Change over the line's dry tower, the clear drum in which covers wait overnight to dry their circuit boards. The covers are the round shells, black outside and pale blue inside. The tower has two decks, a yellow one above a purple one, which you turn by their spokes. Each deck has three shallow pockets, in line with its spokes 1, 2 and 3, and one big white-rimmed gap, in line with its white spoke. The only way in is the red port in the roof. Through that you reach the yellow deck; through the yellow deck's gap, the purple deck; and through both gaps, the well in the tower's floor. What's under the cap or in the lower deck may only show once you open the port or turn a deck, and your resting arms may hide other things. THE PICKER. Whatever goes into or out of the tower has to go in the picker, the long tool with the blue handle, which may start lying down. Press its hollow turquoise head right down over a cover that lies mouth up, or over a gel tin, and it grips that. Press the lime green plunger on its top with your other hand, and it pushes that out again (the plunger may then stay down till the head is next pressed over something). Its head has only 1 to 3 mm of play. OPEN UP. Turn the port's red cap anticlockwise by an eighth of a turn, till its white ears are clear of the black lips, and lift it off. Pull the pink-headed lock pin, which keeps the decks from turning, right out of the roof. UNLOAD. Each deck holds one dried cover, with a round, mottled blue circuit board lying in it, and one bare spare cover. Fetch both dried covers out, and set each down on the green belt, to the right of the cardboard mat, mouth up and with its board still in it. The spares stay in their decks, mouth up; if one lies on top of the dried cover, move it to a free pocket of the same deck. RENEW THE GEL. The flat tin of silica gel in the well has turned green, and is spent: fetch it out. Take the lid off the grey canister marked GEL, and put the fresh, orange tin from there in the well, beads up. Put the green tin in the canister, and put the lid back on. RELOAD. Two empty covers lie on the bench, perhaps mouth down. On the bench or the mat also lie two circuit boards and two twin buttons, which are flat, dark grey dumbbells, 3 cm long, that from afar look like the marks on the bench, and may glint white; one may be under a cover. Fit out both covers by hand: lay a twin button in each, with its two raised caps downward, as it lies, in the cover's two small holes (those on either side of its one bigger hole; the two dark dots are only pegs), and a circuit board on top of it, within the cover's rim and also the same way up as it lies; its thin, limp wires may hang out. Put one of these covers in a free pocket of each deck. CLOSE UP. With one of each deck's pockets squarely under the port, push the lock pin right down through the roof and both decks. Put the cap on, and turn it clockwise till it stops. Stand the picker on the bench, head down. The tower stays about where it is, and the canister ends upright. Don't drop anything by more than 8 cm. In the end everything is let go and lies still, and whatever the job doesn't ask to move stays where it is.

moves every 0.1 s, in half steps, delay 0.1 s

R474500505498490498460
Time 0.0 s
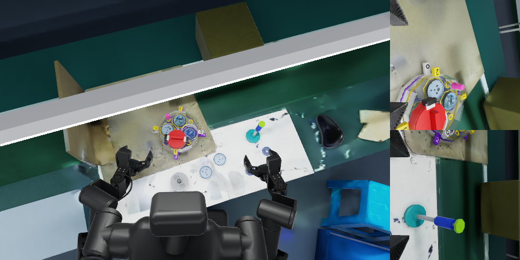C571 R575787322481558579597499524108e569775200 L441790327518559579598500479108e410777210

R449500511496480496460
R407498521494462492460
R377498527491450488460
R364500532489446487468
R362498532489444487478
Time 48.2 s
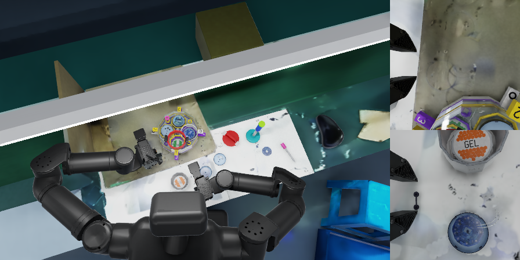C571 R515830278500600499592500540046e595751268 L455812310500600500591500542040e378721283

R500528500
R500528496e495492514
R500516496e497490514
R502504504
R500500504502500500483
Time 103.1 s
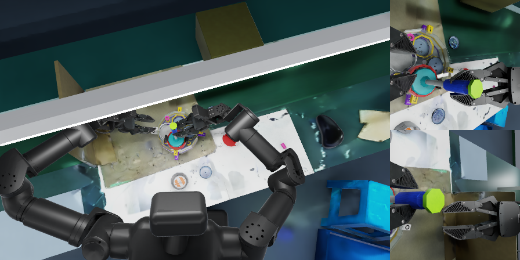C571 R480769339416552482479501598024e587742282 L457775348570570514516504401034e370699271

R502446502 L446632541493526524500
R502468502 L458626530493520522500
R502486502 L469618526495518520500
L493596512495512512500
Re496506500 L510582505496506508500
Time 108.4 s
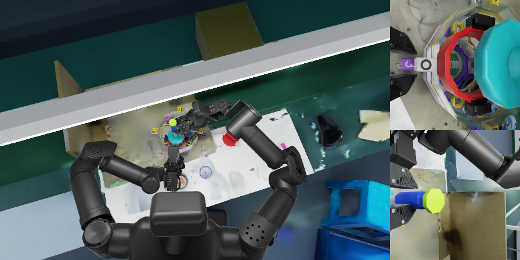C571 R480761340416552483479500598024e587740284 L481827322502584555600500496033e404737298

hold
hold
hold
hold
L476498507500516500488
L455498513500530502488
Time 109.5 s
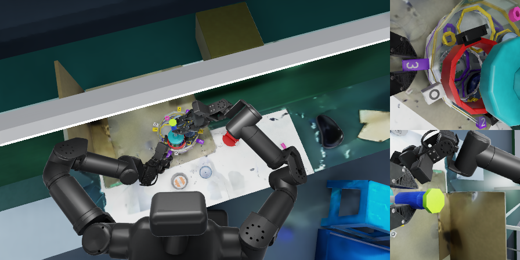C571 R480761340416552483479500598024e587740284 L468827325527584547588498452023e386718292

L433496556504544504500
L437496562504544504500
L443498563504544504500
L450498569506544504500
L454500569506544504500
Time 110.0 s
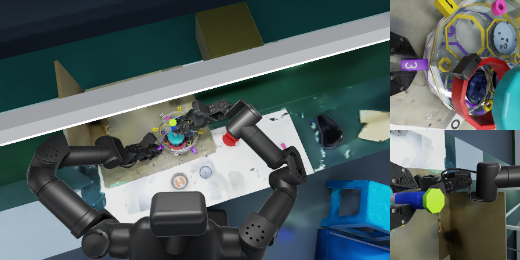C571 R480761340416552483479500598024e587740284 L456827335545584530558498418023e381708288

L462500572504546504500
L468502574504550502500
L476502575504550502500e538530534
L482502573502550502500
L489500563502542502500
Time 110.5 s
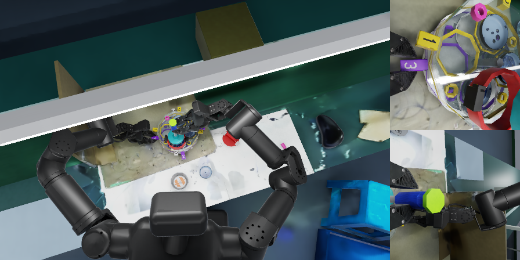C571 R480761340416552483479500598024e587740284 L450827349555584507514499401023e388709294

L493500552504534500500
L496500530502518500500
L495502514
L498500502
hold
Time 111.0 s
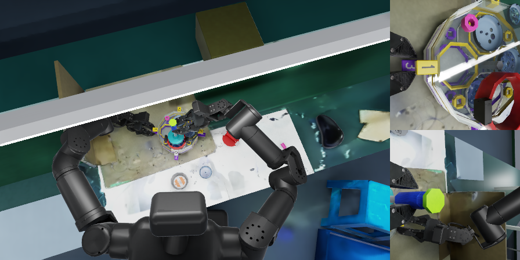C571 R480761340416552483479500598024e587740284 L449827357555583496494500400023e396716299

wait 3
R500518500
R500536498
R500546498
R500544500
R500542500
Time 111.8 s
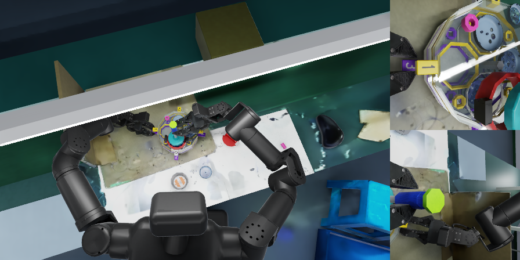C571 R480767339416552483479499598024e587742282 L449827357555584496494500400022e396716299

R500542500
R500542500
R500542500
R500542500
R500542500
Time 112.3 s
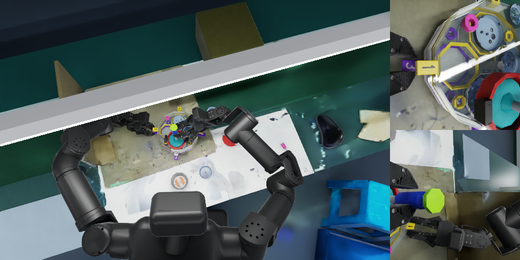C571 R480777340416552483479499598024e586746281 L449827357555584496494500400022e396716299

R500542500
R500542498
R500538500e488522493
R502536500e488522493
R500518500
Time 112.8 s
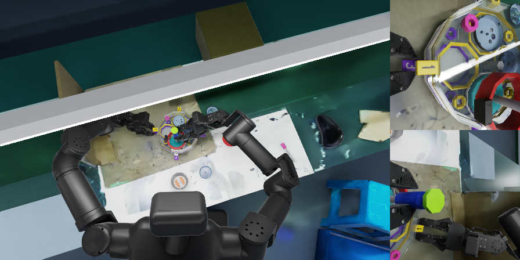C571 R480786340416552483479499598024e584750279 L449827357555584496494500400022e396716299

R500506500
hold
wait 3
R500502502
R500506502
R500510500
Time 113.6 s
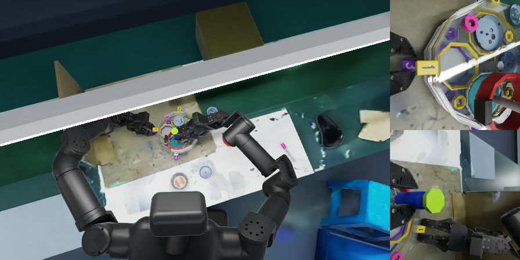C571 R480788340416552483479500598024e584751278 L449827357555584496494500400022e396716299

R500512498
R500518498
R500520500
R500514498
R502508498
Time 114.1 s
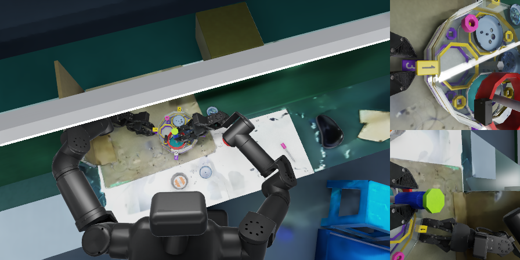C571 R480790340416551483479499598024e583752278 L449827357555584496494500400022e396716299

R502508498
R502508498
R502508498
R502508498
R502506498
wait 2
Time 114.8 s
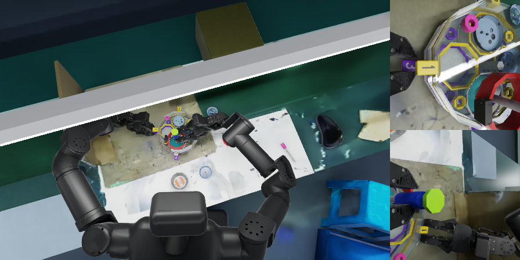C571 R480791340416552483479499598024e583752278 L449827357555584496494500400022e396716299

R500486502
R500472502
R500454502
R500444504
R500442504
R500444504
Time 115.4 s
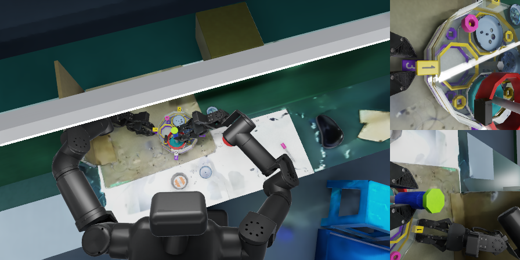C571 R480784339416552482480501598024e584750279 L449827357555584496494500400022e396716299

R498444504
R498444504
R500442504
R500442504
R500430506e499486510 L486478501500500500512
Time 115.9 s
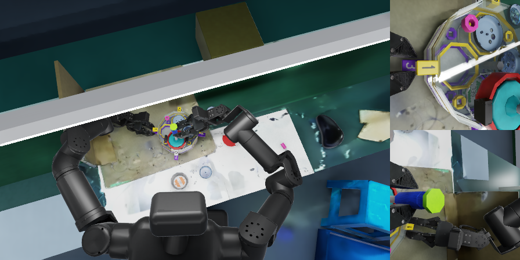C571 R480773340416552482480501598024e586745281 L449827357555584496494500400022e396715298

R502418508e497482514 L472458502500500500512
R512404533506510504490 L470420508502496500475
R527400559506522502490 L482394507502496498469
R540398578504530502490 L505370514502494496477
R543396584504532502490 L519364517502490496495
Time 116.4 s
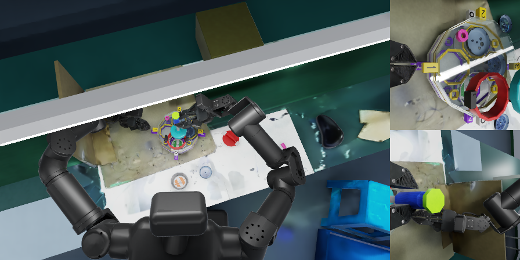C571 R484754347415552491490500600024e586739284 L445810358555583498496500400002e390705294

R547400588502534502490 L527360515504492496500
R547402590502534502490 L525360513504492496500
R549428597502536502490 L533366520506488494500
R554454605500540502490 L543368526506484492500e488452471
R556510601498540500490e478512509 L566384536507474488500e499464482
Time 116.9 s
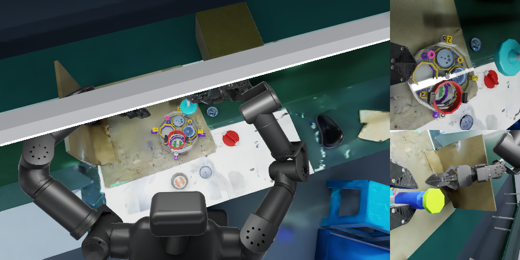C571 R497735371417552519522500597024e585731289 L451777362558581506507502400000e386687287

R549548593500538500490e476534501 L587398547509466483500
R536590574498530502490 L605430550509462483500
R533608562498526502490 L615454558511458481500
R531612556498524502490 L621484553509456479500
R527612555498522502490 L621500553509456479500
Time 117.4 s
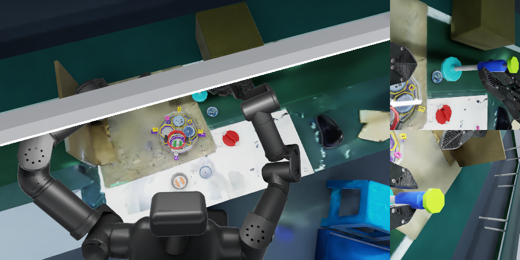C571 R509752393427552543551500586024e581739288 L474756378563569537544507411000e391682289

R527612555498522502490 L623510553509456479500
R527612555498522502490 L623516553509456479500
R529610556500522500490 L613550548507460482500
R529610556500524500490 L602580542505464484500
R522604545498518502490e450524505 L580596536501476488500
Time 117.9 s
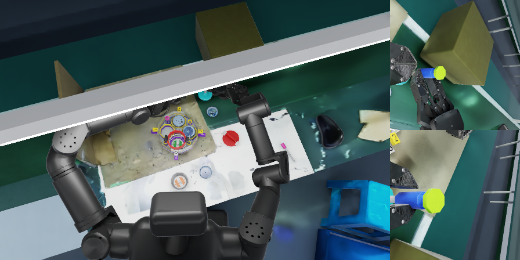C571 R518781408437552558568499573024e574748287 L503760394552553567578504437000e407692302

R516596535498514502490 L564588537500484492500e576588532
R507570522500508502490 L540564540500490496500e559568519
R503548510 L534546532
R498520504 L517520519
R496500504 L506506506
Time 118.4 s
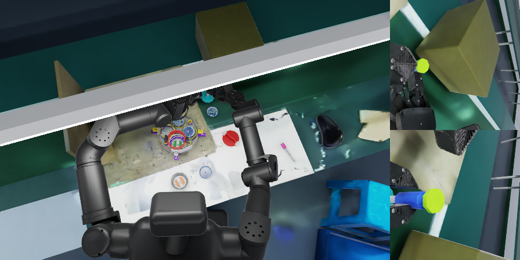C571 R521801414443553563574500567024e565751288 L515776403547550573584500446000e423708309

R494488504
R496490504 L504502498
R496490504 L504502498
R496492504 L504502500
R496492502
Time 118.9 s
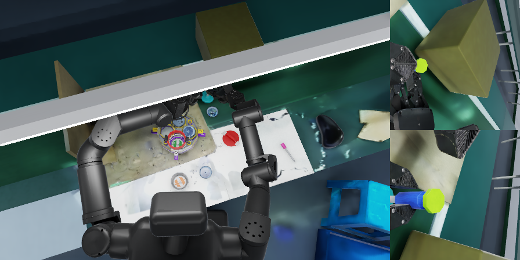C571 R521801414442552563574500567024e564751288 L515777404547550573584500446000e424708309

R498496502
hold
hold
hold
hold
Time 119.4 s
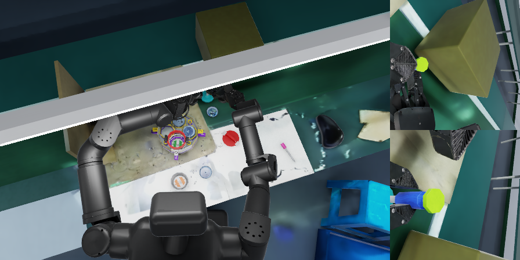C571 R521800414442552563574500568024e564751289 L515777404547550573584500446000e425709309

L511502515
L520504531
L529508547
L533512556
L524518543
L511526525
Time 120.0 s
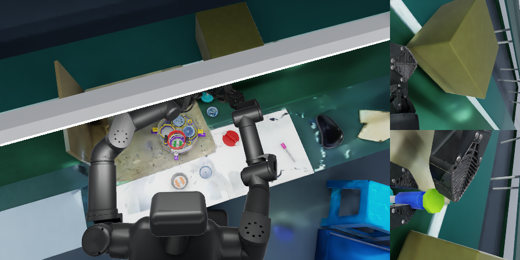C571 R521800414442552563574500568024e564751289 L522778413548549573583500445000e436713309

R500498500 L499532512e516538495
R500494500 L498534502e506536496
R500492500e514496497 L496520500
R500488500e516496497 L494514498
R502486504 L496510498
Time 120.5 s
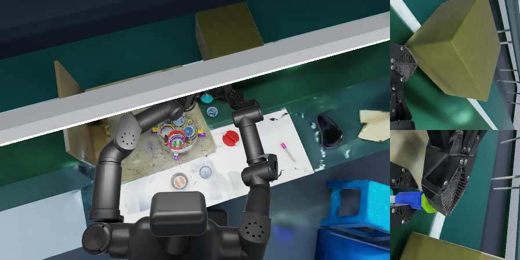C571 R521801414442553562574501567024e565750289 L523782416548549573584500445000e441719309

R500486504 L494510498
R500488504 L494498498
R500488504 L494484496
R500490504 L496474498
R502492504 L498468500
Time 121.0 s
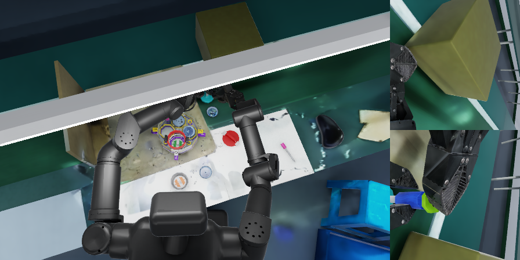C571 R520800414442552562574500568024e566750289 L523781415547550573584500445000e440718309

R502498502 L498478502e490498501
L498486504e492506500
R502504498 L498496502
L496498502
L494496504
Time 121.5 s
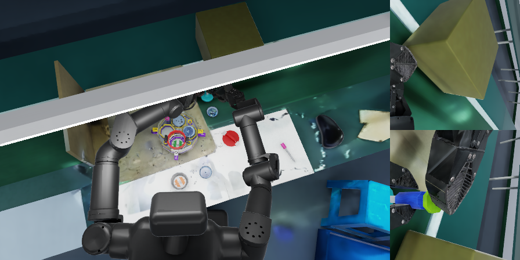C571 R521798414442552563574500568024e566750289 L523778415547550573584500445000e438717309

L496496502
L498496502
hold
hold
hold
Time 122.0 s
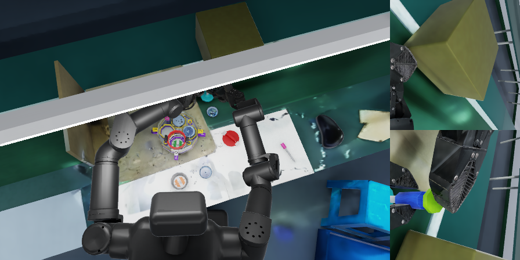C571 R521799414442552563574500568024e566750289 L523778415547550573584500446000e437716309

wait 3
L489494483
L478488465
R500476502502502500490 L451482453
R502452502 L435478445
R502426496504496500490 L408486467
R505416488504494500490 L399494488
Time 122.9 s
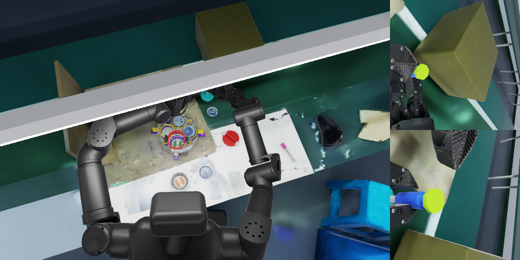C571 R521794414442552563574500567024e569750288 L511774406547550573584500446000e420712308

R506396470504490500490 L416502501
R505382454502484498490 L444502501
R506390434502476498490 L480502495
R506400420502472500490 L490504499
R508440397502468498490 L502504498
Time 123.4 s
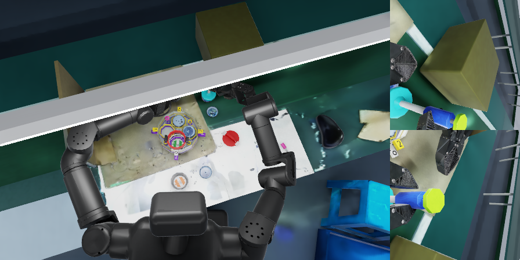C571 R521769401434552553563500578024e582745284 L496773406547550573584500446000e407710305

R506468382502462498490 L502504498
R505496372498458498490 L502504498
R505502372500458500490 L502504498
R505510372500458500490e545510441
R505516370498458498490e537510444
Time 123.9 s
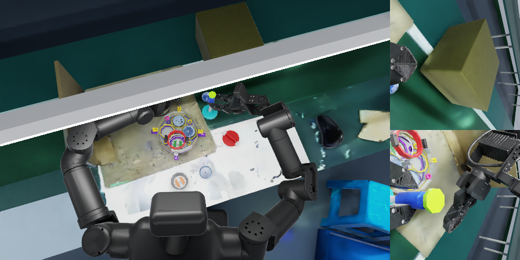C571 R521763369419552526530499595024e598743272 L496773406547550573584500446000e407710305

R503530374498460500490
R503542376498462500490
R502568386498464500490
R500580394498466502490
R501596410496472500490
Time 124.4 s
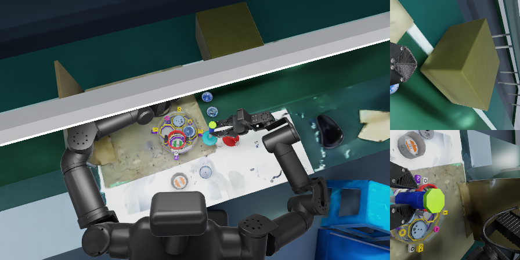C571 R521772338414552496494499600024e605746259 L496774406547550573584500446000e408710305

R504602428498478500490
R503580452500486500490e487534479
R500556470498492500490e485528487
R499522490
R500508498
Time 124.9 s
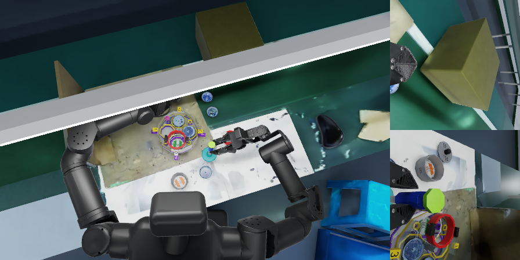C571 R522791324416552482479500598024e604752252 L496774406547550573584500446000e408710305

hold
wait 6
R497504478
R493508454500498498490
R490510430
R488510419
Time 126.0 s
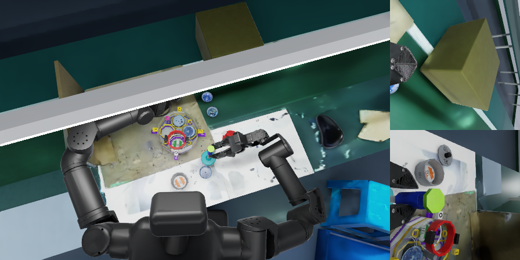C571 R520792319416552482479499598024e606751249 L496774406547550573584500446000e408710305

R486512421
R486512429
R492516456
R497520480e497510486
R498514496e494512492
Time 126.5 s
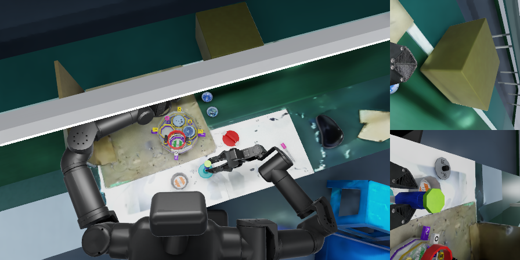C571 R517795304417552482478500598024e611746239 L496774406547550573584500446000e408710305

hold
hold
hold
R502500500
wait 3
R502504500
R502508500
R500510500
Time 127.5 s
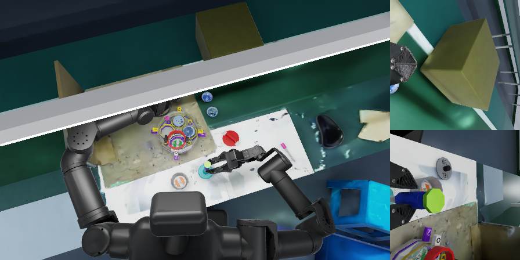C571 R517797304417552482478500598024e610748238 L496774406547550573584500446000e408710305

R498512498
R498516498
R500520498
R500520498
R502520498
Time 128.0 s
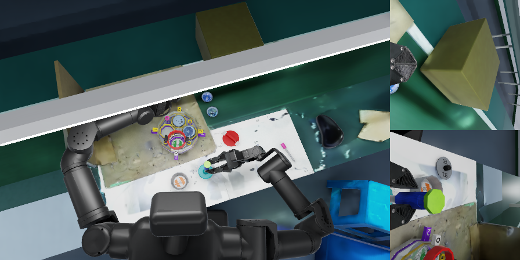C571 R517798304416551482478499597024e609749238 L496774406547550573584500446000e408710305

R504518498
R504518496
R504518496
R504518496
R504518496
R504518496
R504518496
R504518496
R504518496
R504518496
R504518496
R504518496
R504518496
R504518496
R504518496
R504508496
R504498498
R504490496
R502482498
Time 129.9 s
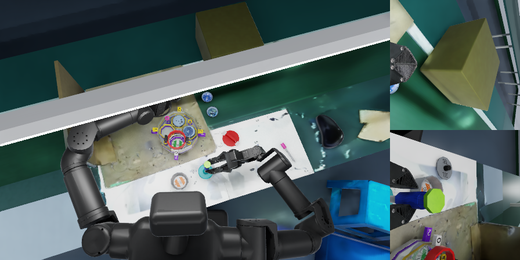C571 R517798304417552482478500598024e610749238 L496774406547550573584500446000e408710305

R500486500
R500496500
hold
hold
R500474504
R502450508502502500490
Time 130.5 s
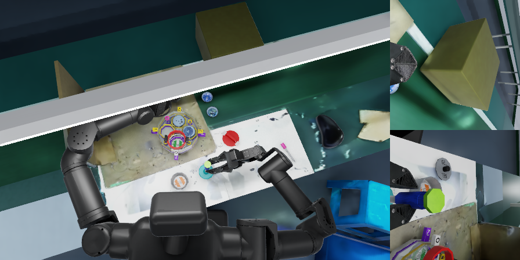C571 R517795303417552481479501598024e610747239 L496774406547550573584500446000e408710305

R526460537
R549486559502500502490
R549504559
R541512546
R519508523
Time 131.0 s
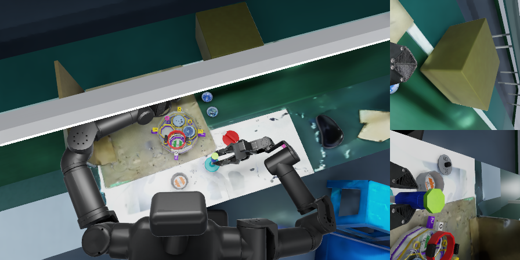C571 R526791312416552482479500598024e610747242 L496774406547550573584500446000e408710305

R505502510
hold
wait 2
R498514500
R500532502498500502490
R500534500
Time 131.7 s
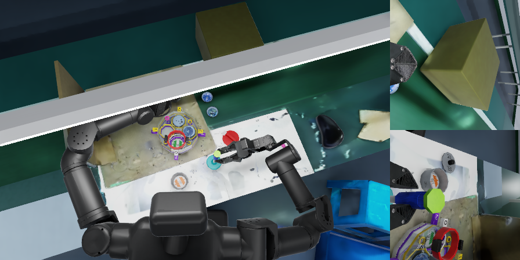C571 R527793315416551483479499598024e609748243 L496774406547550573584500446000e408710305

R500526500
R500518500
R500516498
R498514498
R500520498
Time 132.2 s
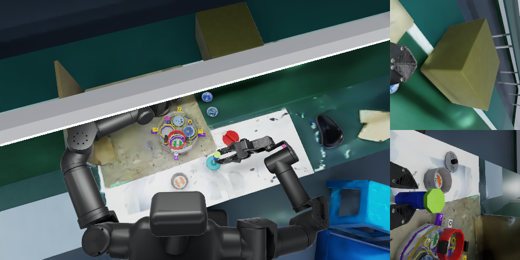C571 R527798315415550482479500598024e607751244 L496774406547550573584500446000e408710305

R500520498
R502518498
R502518496
R502518496
R502518496
R502518496
R502518496
R502518496
R502518496
R502518496
R502518496
R504518496
R504518496
R502518496
R502518496
R504518496
R504518496
R502508498500500498490 L505498474
R500496500502500500490 L509496447500504500500
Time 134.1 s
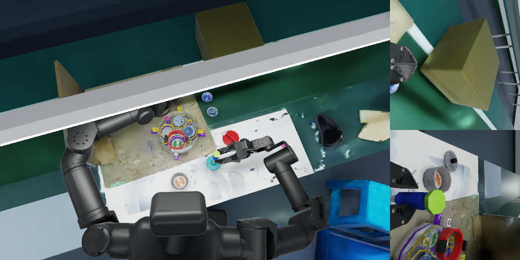C571 R527798315415549482479498598024e606752244 L496774405547550573584500446000e407710304

L515494407500508498500
L516490383500508500500
L524494362498512500500
L526490362500512500500
L522492363500510500500
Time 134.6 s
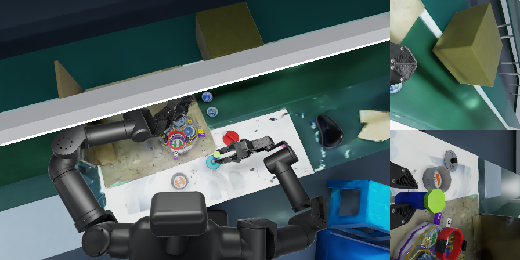C571 R527798315415550483479498598024e606752244 L501773378552550569580500440000e396709299

L524492360500512498500
L524490360500512498500
L522494363498510500500
L524494360498510500500
L524494360500510500500
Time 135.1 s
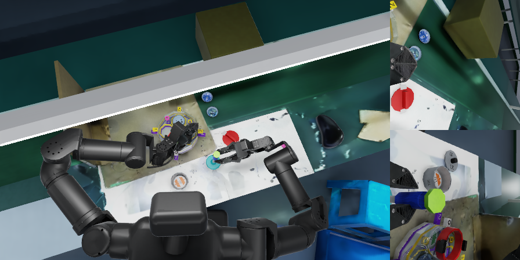C571 R527798315415550483479498598024e606752244 L506771347557550565575500434000e390710295

L524496358500512500500
L526496356498512498500
L533502372498512498500
L540512386498512500500
L539524446498506500500
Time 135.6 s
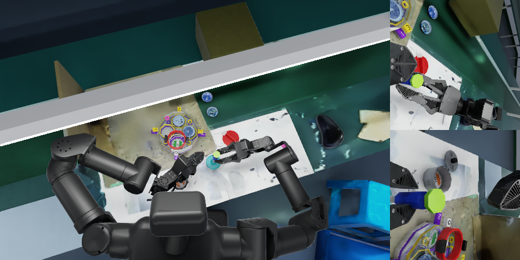C571 R527798315415550483479498598024e606752244 L514769311563549560569501427000e394716297

L540530494
L521520517
L508504506
hold
hold
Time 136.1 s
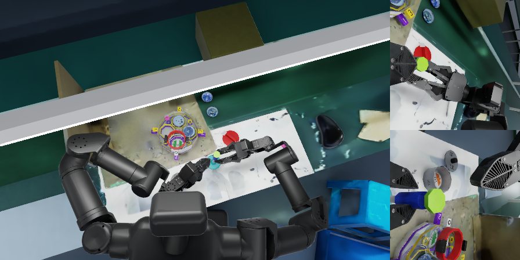C571 R527798315415550483479498598024e606752244 L520774308564550558567500426000e402720301

hold
L515502515
L527506527
L540510540
L549512545
L536516536
L521522521
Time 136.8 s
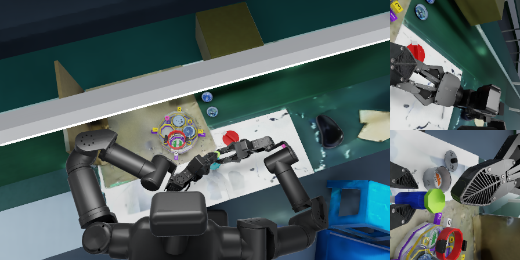C571 R527798315415550483479498598024e606752244 L528776315564550558567500426000e408721304

R500498500 L509528510
R500496500 L500532502
R500494500 L498522498
R498490500 L496514498
R496488500 L496512498
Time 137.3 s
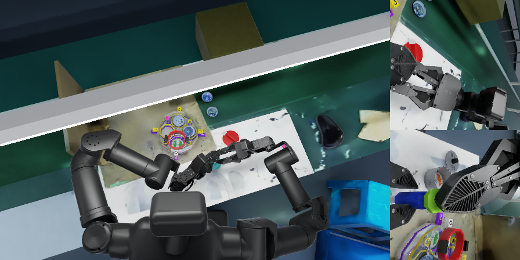C571 R528798315415550483479499598024e607752244 L531780317565548559567499426000e411724304

R496488500 L494512498
R496488500 L494498500
R496488502 L494484500
R496490502 L494474500
R498494502 L496470502
